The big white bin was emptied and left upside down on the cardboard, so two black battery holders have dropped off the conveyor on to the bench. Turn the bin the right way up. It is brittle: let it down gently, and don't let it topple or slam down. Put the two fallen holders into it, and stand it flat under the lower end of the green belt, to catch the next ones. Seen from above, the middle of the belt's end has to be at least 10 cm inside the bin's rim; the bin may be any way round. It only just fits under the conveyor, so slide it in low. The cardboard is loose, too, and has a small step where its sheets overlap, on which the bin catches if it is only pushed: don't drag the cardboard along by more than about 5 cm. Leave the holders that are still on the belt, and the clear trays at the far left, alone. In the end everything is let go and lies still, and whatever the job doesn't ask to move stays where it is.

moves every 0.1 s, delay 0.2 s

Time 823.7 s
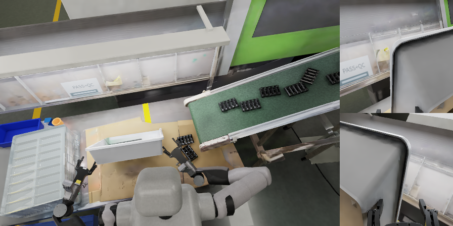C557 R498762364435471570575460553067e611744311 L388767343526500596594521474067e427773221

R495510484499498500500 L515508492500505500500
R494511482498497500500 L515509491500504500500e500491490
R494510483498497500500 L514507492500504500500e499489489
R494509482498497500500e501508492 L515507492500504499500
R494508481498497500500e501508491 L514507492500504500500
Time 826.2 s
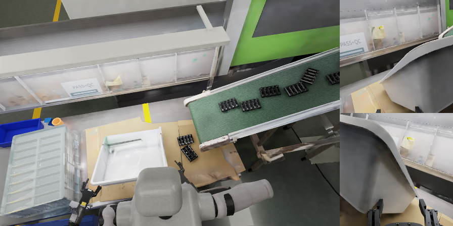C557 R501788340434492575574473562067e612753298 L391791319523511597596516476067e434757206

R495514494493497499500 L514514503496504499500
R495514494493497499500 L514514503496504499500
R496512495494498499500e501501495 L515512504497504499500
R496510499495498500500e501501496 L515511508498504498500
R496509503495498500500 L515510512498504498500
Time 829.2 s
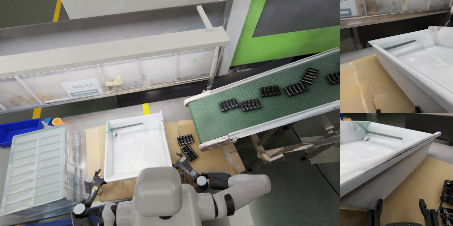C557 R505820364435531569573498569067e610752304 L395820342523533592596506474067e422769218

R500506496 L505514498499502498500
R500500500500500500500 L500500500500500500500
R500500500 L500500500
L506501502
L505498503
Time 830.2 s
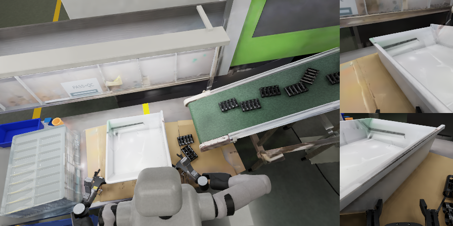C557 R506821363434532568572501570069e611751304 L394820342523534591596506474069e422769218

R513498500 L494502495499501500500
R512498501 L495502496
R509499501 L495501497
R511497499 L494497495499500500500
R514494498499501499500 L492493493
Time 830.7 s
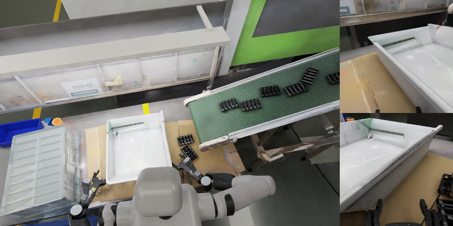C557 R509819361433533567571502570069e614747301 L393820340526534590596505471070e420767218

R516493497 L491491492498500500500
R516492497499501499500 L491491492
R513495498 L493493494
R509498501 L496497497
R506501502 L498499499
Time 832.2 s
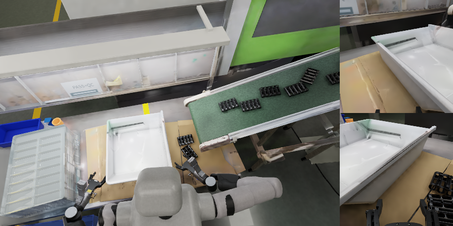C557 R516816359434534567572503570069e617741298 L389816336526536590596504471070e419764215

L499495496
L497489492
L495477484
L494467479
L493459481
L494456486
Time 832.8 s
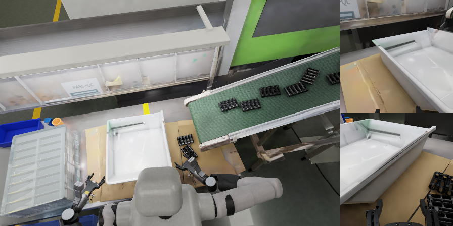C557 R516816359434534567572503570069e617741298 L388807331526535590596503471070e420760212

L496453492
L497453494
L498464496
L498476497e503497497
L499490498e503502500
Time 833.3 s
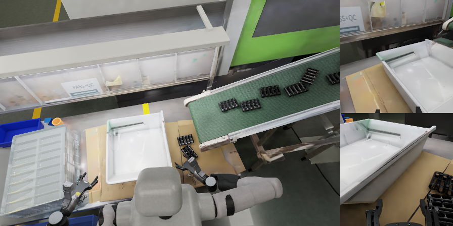C557 R516816359434534567572503570070e617741298 L386785327526536590596503471070e421752206

L499496500
hold
hold
R501497502497500497500
R502493504494501495500
R502484507493501494500
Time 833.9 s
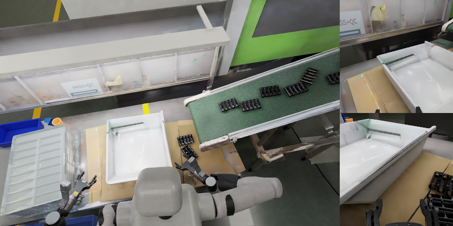C557 R516817359435537566572503569070e618740298 L386782326526536590596503471070e422751205

R502483507492501493500
R503481508493501493500
R500485506496500497500
R501486506496501496500
R503488505493501493500
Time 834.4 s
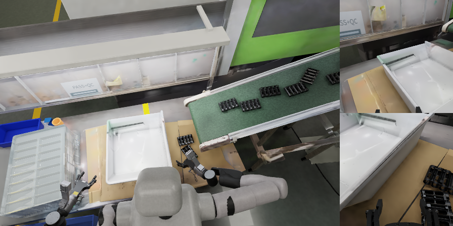C557 R518812361441552562574504567070e620734296 L386782326526536590596503471070e422751205

R502481508492501493500
R500485507496501497500
R500485507497500496500
R503488505493501494500
R502481509493501493500
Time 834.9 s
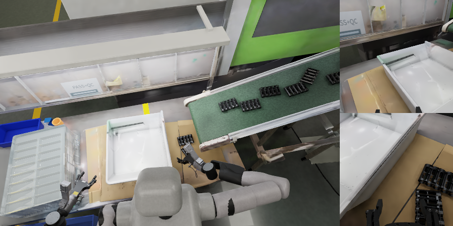C557 R520808363449567554576505565070e621730296 L386782326526536590596504471070e422751205

R499485507496500496500
R498490510495500495500
R502497511489502491500
R499494513494501494500
R497497514497500496500
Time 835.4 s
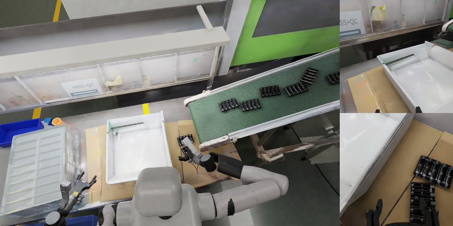C557 R523805365459579545578505562070e619730300 L386782326526536590596504471070e422751205

R500506510494500495500
R499506513493500495500
R499506513494501495500
R500506513494501494500
R499506511494500495500
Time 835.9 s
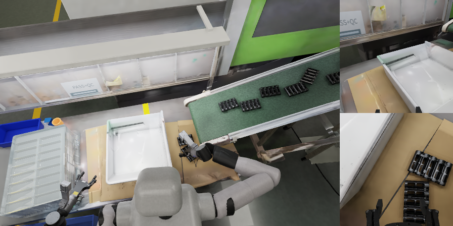C557 R524807371469588536580504560070e615733309 L386782326526536590596504471070e422751205

R498505511495500496500
R499505510495501496500
R499505508496501496500
R499504507496500496500
R498504506496500497500e490494515
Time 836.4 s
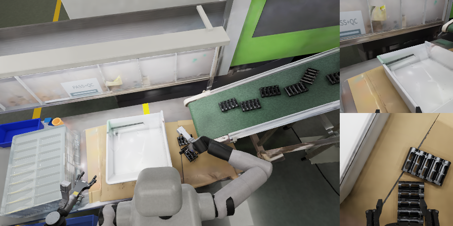C557 R526811375478594527582503558070e609736318 L386782326526536590596504471070e422751205

R498503507497500497500e491492514
R499502507497500497500
R499502506497500498500
R499502505498500498500
R499502503498499498500
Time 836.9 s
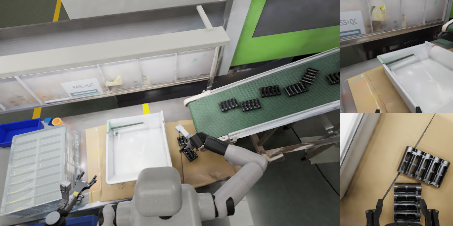C557 R526813378484597520582502557070e604734324 L386782326526536590596504471070e422751205

R498502503498499498500e493491509
R498502503498500499500e493489510
R499500504498500499500
R498499503
R498500503499500499500
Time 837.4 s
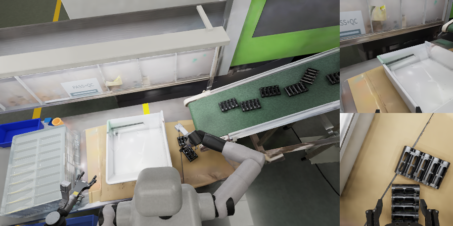C557 R527815380487598516583502556070e602732328 L386782326526536590596504471070e422751205

R498501502498500498500
R498502503498499498500e492490510
R498502503498499498500e492488510
R500500505
R499500505498500498500
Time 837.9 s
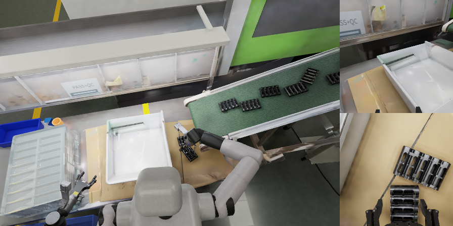C557 R527816381490599513583501556070e599730330 L386782326526536590596504471070e422751205

R498501502
R497500502
R498499500e498493503
R498499499e499493502
R498498500
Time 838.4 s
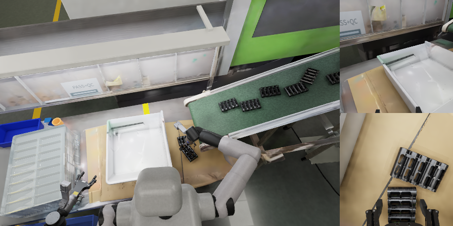C557 R528817382492599511583501555070e597729333 L386782326526536590596504471070e422751205

R497499499
R498500499
hold
hold
hold
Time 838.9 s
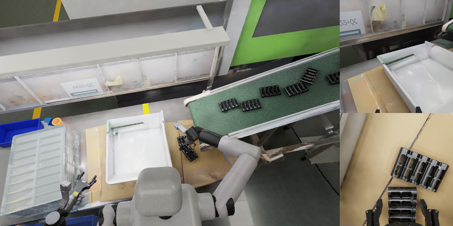C557 R527817382492599511583501556070e596727333 L386782326526536590596504471070e422751205

hold
hold
R500506501
R501512502
R502516501
R501511500
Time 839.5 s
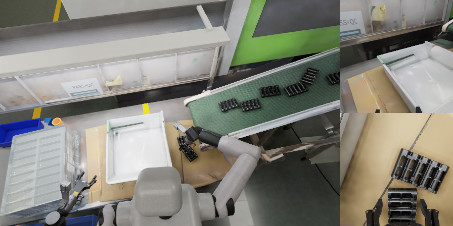C557 R527818383492599511583501556070e596727333 L386782326526536590596504471070e422751205

R501511500e496495504
R501513502e495495504
R503514503
R502511502
R501512499
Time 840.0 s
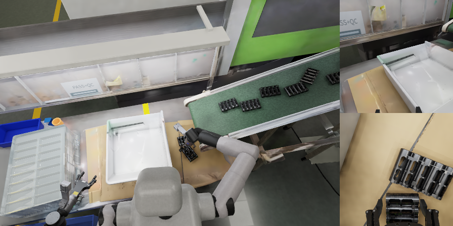C557 R527824384492599511583501556070e594728335 L386782326526536590596504471070e422751205

R501512500
R500508499500499500460e497498503
R501504499500499500460e498496502
R501501500500500500460
R501501500500500500460
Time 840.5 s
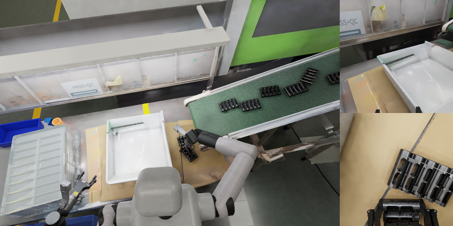C557 R527828383491599511583501556065e593729335 L386782326526536590596504471070e422751205

R501501500500500499460
R501495500
R501489500
R500484501
R501483502
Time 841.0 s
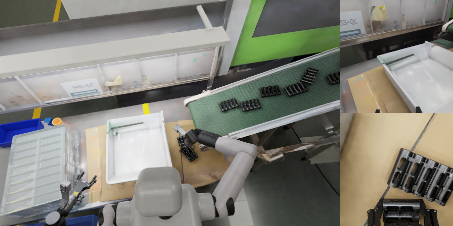C557 R527827383492599510582501557065e593727335 L386782326526536590596504471070e422751205

R501483502
R499483501e502485500
R497483501501500501490e501484500
R497483502502499501490
R496484501
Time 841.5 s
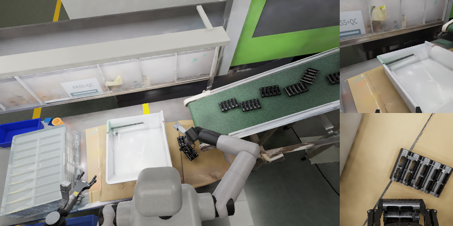C557 R527819383492599511583501556065e594723335 L386782326526536590596504471070e422751205

R497485500501499501490
R496484500
R497483500502499501490e501486499
R498488501e500487500
R497489501
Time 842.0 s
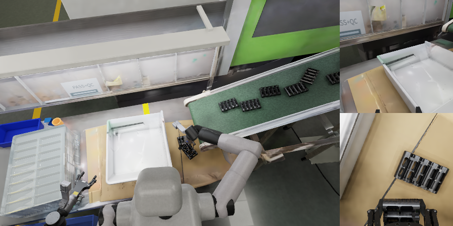C557 R525813382490599512582501558065e595719335 L386782326526536590596504471070e422751205

R495488500502499501490
R492486500503498501490
R492485499502498501490
R493485500502498501490
R493485500502498501490
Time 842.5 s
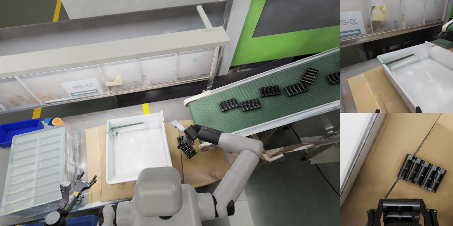C557 R522807382488598515580500560065e595714334 L386782326526536590596504471070e422751205

R493485499502499502490e500488499
R495488500e499488499
R495488500502499500490
R493487499502498501490
R491486498502497501490
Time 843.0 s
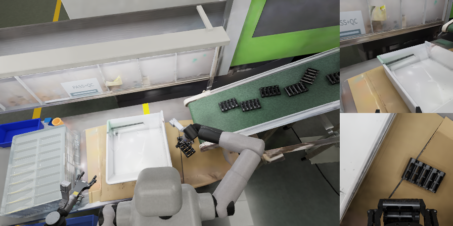C557 R519801382487598517579500561065e595710334 L386782326526536590596504471070e422751205

R492485499502498501490
R492485500503498501490
R495491500
R498496500
hold
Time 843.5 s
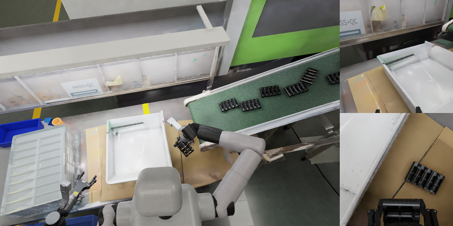C557 R516795381484597520577499564065e595708334 L386782326526536590596504471070e422751205

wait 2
R496499501e497499502
R486499503499497500490e488497508
R471499504499492499490e474494516
R457499504499488498490e461492522
R445500500498485497490e449491524
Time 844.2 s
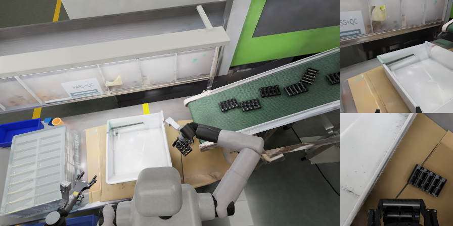C557 R510795382483597519574500567065e588707337 L386782326526536590596504471070e422751205

R438500496498484497490e440491523
R433500491498483497490e435491518
R432500485498483496490e432492513
R434500480499484496490e433494507
R439500477499485497490e438495501
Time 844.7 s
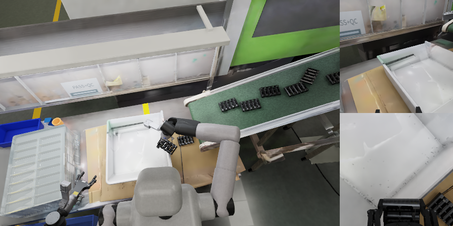C557 R483795379484598511555500583065e566703345 L386782326526536590596504471070e422751205

R449500476498488497490e447497497
R462501480499491497490e459499495
R476501487500494498490e474499496
R490500495e489499498
hold
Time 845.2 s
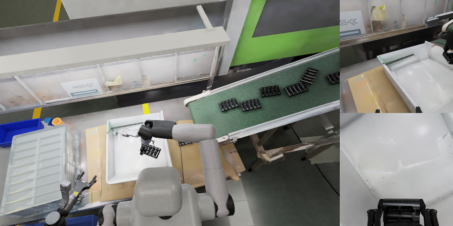C557 R458795369487599505537501593065e541702346 L386782326526536590596504471070e422751205

hold
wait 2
R500508500e500507502
R499526502e500524505
R499548501e499543507
R499562497e499555506
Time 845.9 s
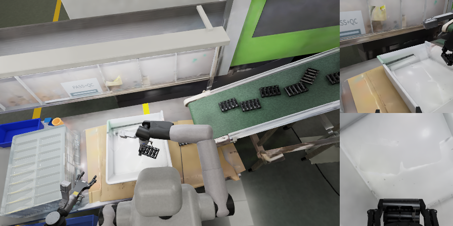C557 R457797369487599506535499594065e538704346 L386782326526536590596504471070e422751205

R500561491e500553502
R500544489e500538500
R500521492e500518499
R499505497
hold
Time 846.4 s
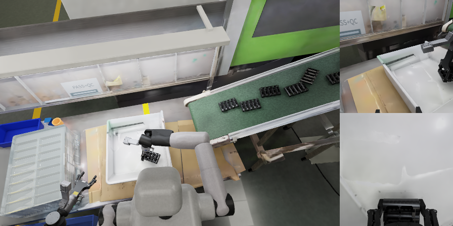C557 R457820368488599505535500594065e538723348 L386782326526536590596504471070e422751205

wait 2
R499506501
R500511500
R500510499
R500509498
R500510499e495498499
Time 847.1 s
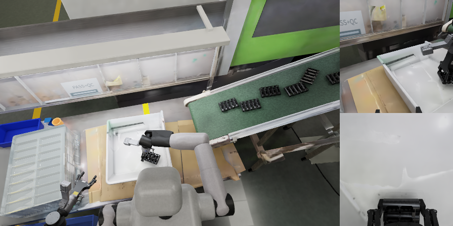C557 R457823368487599505536500593065e537726347 L386782326526536590596504471070e422751205

R500510498e495497499
R501504501500500499514
R500500501500500500506
R500500500500500500506
hold
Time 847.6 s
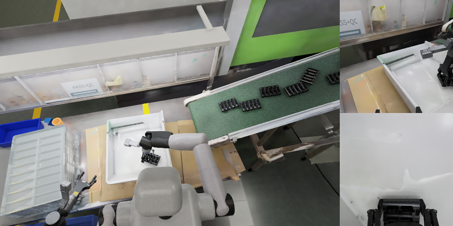C557 R457826368487599505536500593068e536726347 L386782326526536590596504471070e422751205

hold
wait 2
R500494500
R500488500
R500484501
R501483502
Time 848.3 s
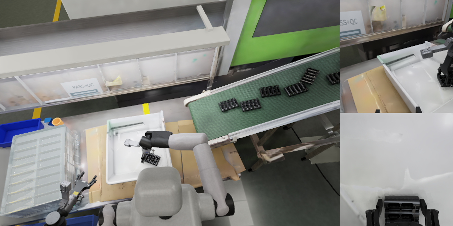C557 R457825368487599504536501593070e536725347 L386782326526536590596504471070e422751205

R500483502
R500484502
R500490501e500487500
R501496501e499490500
R501499502
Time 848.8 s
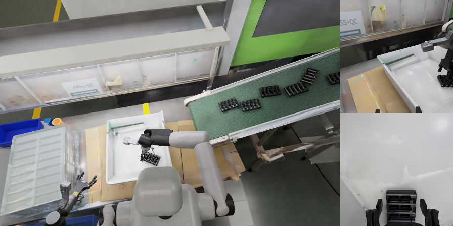C557 R457817368487599504536501593070e537721348 L386782326526536590596504471070e422751205

hold
hold
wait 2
R501499502e502499500
R503496509502499502500e506496501
R508492518503498503500e512491502
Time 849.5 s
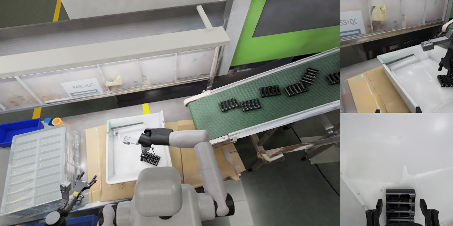C557 R457817368487599504536500593070e538718348 L386782326526536590596504471070e422751205

R514488526504498503500e517487502
R519485531504497504500e522484502
R523481533505495505500e527482502
R529478534505493504500e530479500
R534475531504491503500e532478498
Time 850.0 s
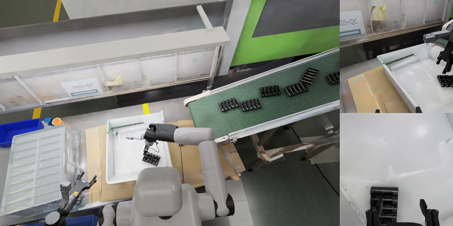C557 R462812378480598509530497595070e544713348 L386782326526536590596504471070e422751205

R539474528504490502500e533477496
R544474522503490500500e534478494
R548475516502489498500e534479492
R549477511501489497500e532480490
R551480506500490496500e530482489
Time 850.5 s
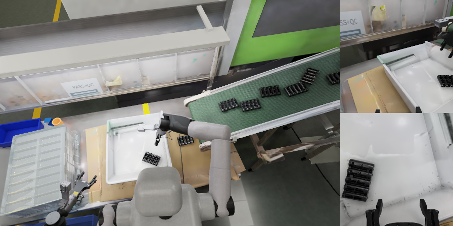C557 R479800391476596511511492599070e559703347 L386782326526536590596504471070e422751205

R549482502499491495500e528485489
R546484499498492494500e524488489
R539487498498493495500e520490490
R530491498499495496500e515493492
R519495499499498498500e510496495
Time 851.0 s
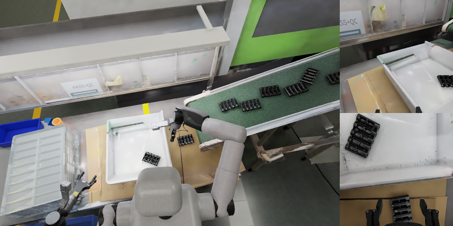C557 R505791392484599504490494599070e572695342 L386782326526536590596504471070e422751205

R507498499e505498498
R502499500
hold
hold
hold
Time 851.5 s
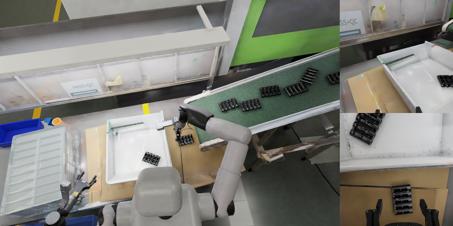C557 R509790391485599503488495599070e575695341 L386782326526536590596504471070e422751205

R507516507501498500500e503510503
R524552517502494501500e507531508
R541584517501491500500e510549510
R543580506498493498500e509545507
R522542497497497499500e504524503
R505511498
hold
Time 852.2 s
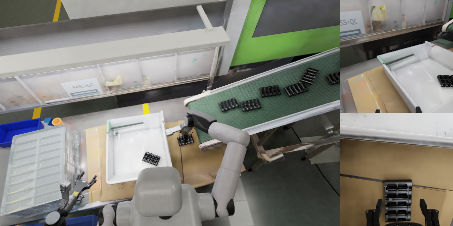C557 R522817397485599503476493597070e578708343 L386782326526536590596504471070e422751205

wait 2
R499507500
R499513500
R499515499
R498515499
R498516500e500517501
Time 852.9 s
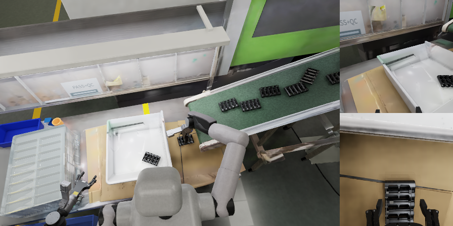C557 R522820398485599503476493597070e578712344 L386782326526536590596504471070e422751205

R498517499e501518501
R498512498
R500510499
R500511500
R501509499500500500460
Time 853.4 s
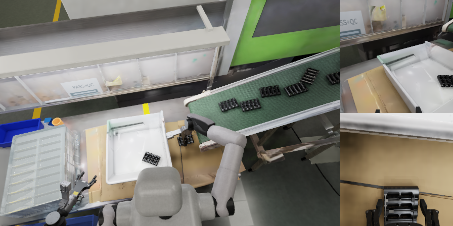C557 R521825398485599503476493597070e577717344 L386782326526536590596504471070e422751205

R500500500500500500460
R500500500500500500460
R500500500500500500460
R500500500500500500460
hold
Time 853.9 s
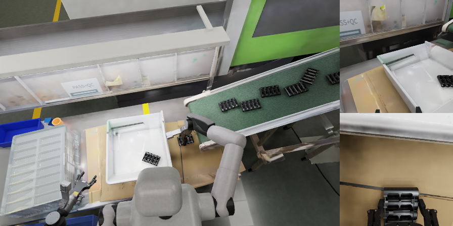C557 R521826398484599503476493597065e577717344 L386782326526536590596504471070e422751205

hold
R499495499
R497489499
R496485500
R495483500
R496487500
R495487500
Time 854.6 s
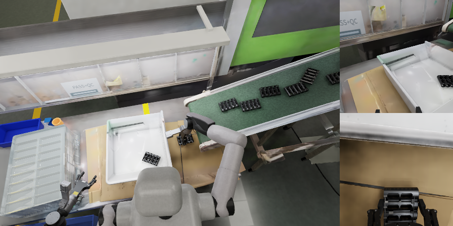C557 R520822398484599503476493597065e577715344 L386782326526536590596504471070e422751205

R495486500
R494484500
R495484500500501501490
R495484500
R495484501
